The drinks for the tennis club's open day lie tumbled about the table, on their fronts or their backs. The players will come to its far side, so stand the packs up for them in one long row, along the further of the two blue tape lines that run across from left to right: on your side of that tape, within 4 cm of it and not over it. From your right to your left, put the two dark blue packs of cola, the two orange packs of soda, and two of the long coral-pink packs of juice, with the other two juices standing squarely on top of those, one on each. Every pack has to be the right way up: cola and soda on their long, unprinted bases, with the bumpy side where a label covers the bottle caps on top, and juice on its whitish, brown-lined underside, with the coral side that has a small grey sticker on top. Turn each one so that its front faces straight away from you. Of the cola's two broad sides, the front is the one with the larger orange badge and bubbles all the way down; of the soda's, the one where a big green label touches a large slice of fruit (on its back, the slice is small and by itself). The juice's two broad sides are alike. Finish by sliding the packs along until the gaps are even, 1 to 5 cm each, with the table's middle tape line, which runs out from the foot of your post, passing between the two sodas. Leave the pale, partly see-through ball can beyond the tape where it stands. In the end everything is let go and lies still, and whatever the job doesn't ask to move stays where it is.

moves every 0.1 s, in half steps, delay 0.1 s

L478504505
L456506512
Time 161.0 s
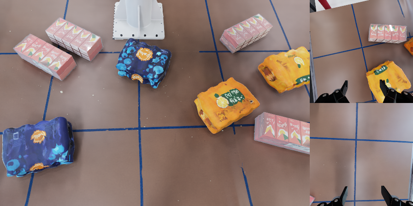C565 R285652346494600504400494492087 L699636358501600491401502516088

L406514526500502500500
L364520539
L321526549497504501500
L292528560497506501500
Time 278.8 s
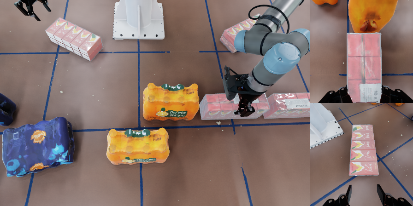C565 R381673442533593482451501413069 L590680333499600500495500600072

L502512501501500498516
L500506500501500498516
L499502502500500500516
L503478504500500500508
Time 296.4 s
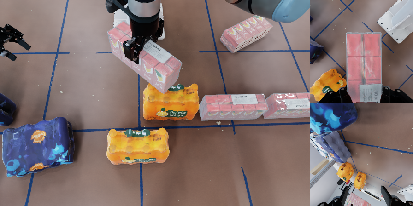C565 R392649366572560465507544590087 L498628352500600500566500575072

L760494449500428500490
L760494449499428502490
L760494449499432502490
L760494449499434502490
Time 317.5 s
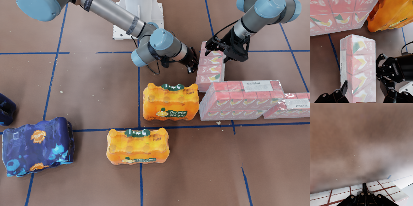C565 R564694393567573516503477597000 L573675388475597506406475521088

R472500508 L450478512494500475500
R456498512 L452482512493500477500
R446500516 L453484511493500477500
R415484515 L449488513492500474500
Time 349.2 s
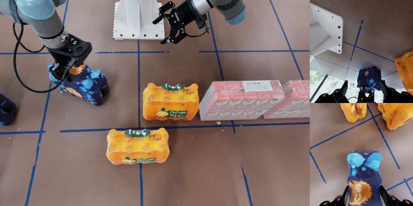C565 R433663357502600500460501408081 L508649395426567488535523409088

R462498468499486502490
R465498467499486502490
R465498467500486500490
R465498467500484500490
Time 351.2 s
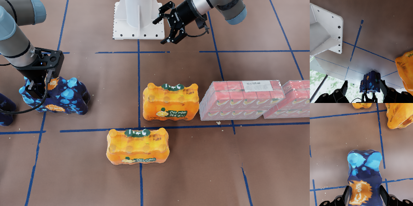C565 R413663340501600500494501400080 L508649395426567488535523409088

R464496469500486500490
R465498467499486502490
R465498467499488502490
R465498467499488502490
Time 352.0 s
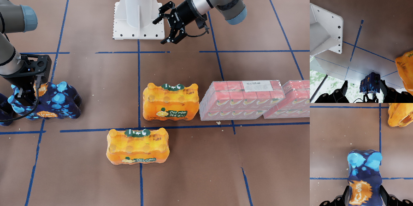C565 R406663334501600501505501400080 L508649395426567488535523409088

R466496470
R474496476
R482498482
R487498489
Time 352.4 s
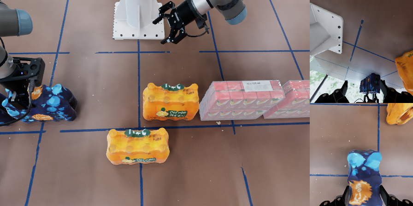C565 R402663331501600501506501400080 L508649395426567488535523409088

R493496492
R495496496
R495496496
R497496496
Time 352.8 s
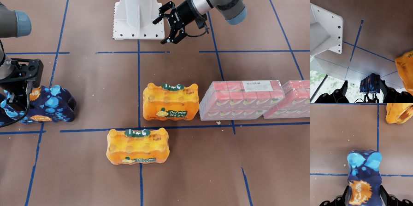C565 R401663330501600501506501400080 L508649395426567488535523409088

R499496497
R501496498
hold
R503498499
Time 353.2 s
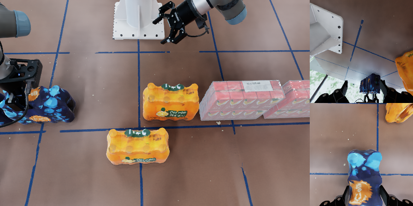C565 R401663330501600501506501400080 L508649395426567488535523409088

R504498500
R504498500
R504498500
R504498500
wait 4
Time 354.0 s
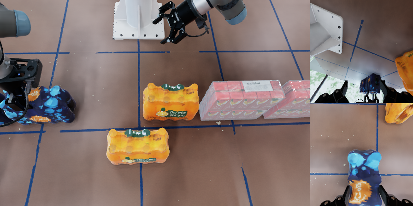C565 R401662330501600501506501400079 L508649395426567488535523409088

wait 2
R499502502500500500514
R499500502500500500509
R499500502500500500509
R499498502500500500509
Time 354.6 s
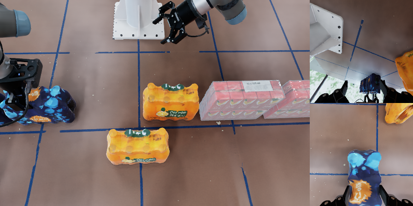C565 R401662330501600501506500400079 L508649395426567488535523409088

R497470501499500502505
R496442500
R512414493
R529396485
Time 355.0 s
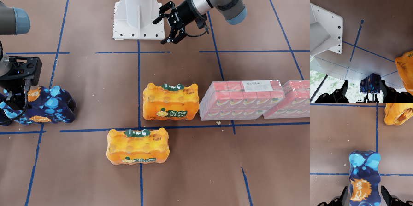C565 R402660330501600500507500400087 L508649395426567488535523409088

R581410466
R627430448
R671456431
R699476418
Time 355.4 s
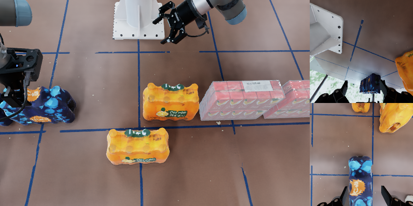C565 R410648326501600500507500400087 L508649395426567488535523409088

R719490414
R729496411
R732498410
R735500409
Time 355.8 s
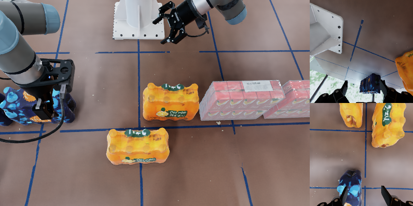C565 R435646316501600500507500400087 L508649395426567488535523409088

R737500410
R737500408
R731500411
R723500414501500503500
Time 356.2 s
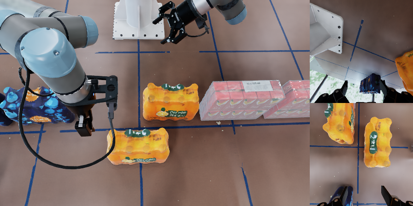C565 R464645304501600500507500400087 L508649395426567488535523409088

R687500430
R652500442
R601500464
R561502478
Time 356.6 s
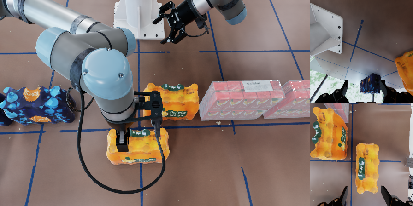C565 R486645296500600500507500400087 L508649395426567488535523409088

R532502489
R513504495
R505504498
R502504501
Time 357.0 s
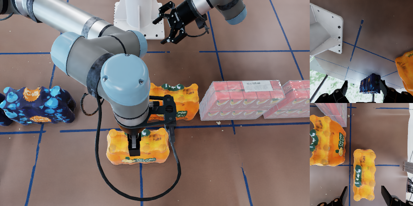C565 R493645293500600500507500400087 L508649395426567488535523409088

R500504500
hold
hold
hold
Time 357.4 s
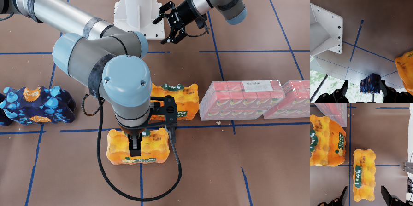C565 R493645293500600500507500400087 L508649395426567488535523409088

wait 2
R504518497500502500500
R510536494500506500500
R511574492
R510604494
R507610495
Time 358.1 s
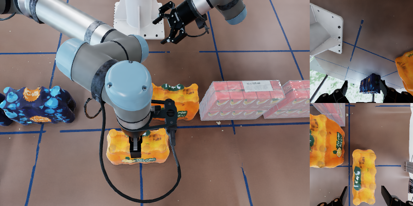C565 R494650292500600500505500400087 L508649395426567488535523409088

R504606497
R503578499
R500550500
R500526500500500500478
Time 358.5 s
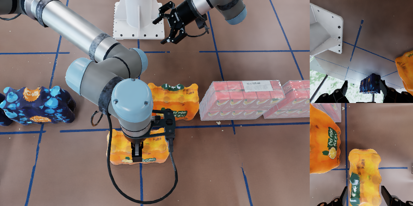C565 R495662292500600500504500400087 L508649395426567488535523409088

R500512500500500500478
R502506501500500500478
hold
R491502500500500500482
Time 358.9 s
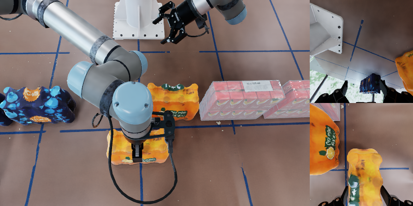C565 R495664291500600500504500400083 L508649395426567488535523409088

R475496497502500501483
R461490494502500501485
R449490491502500501486
R443492486500500500486
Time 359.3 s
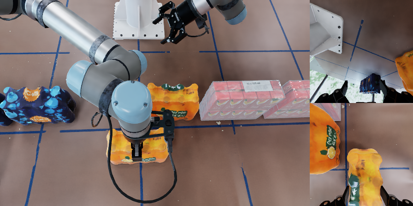C565 R494663292500600500504500400080 L508649395426567488535523409088

R442492483
R443492484
R445492485
R444492487
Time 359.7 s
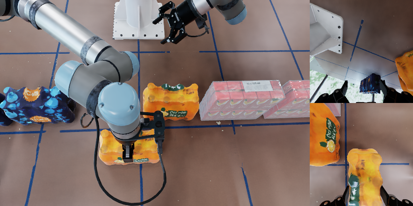C565 R487663291500600501505501400080 L508649395426567488535523409088

R445492489
R446492492
R447492495
R449492500
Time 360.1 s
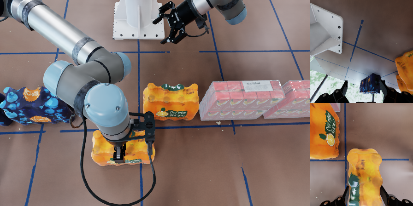C565 R481663290500600501505501400079 L508649395426567488535523409088

R449492504
R451492510
R453492515
R456492521
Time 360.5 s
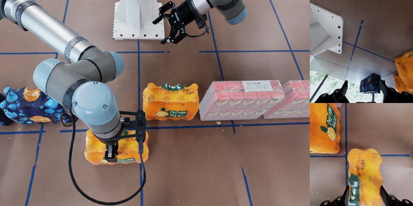C565 R476663291500600501505501400080 L508649395426567488535523409088

R459492525
R462492528
R466492530
R470492534
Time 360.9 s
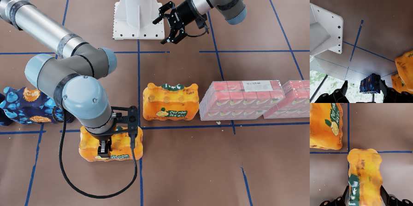C565 R471663295499600501504501400080 L508649395426567488535523409088

R476492537
R478494541
R480494541
R481494544
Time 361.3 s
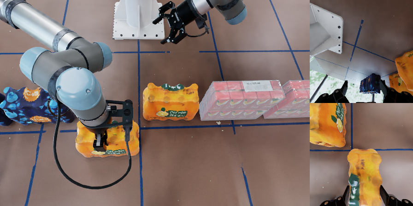C565 R468663299500600500504500400079 L508649395426567488535523409088

R481494544
R483496545
R485496546
R486496547
